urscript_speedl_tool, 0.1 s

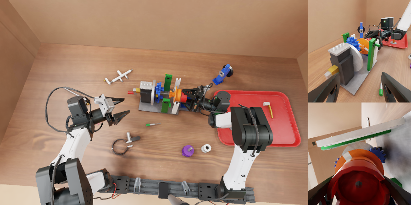R 154 777 374, -91 7 41, -4 97 -26, 63. L -114 687 281, 89 14 44, 45 -1 -89, 60. Camera 868, 1 92 40, 100 -2 0

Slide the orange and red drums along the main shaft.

speedl(in_tool([0.004, 0.001, 0.015, -0.01, 0.03, -0.01]), a=5) # right
rq_move(127) # right
speedl(in_tool([0.000, 0.000, 0.000, 0.00, 0.00, 0.00]), a=5) # left
rq_move(94) # left
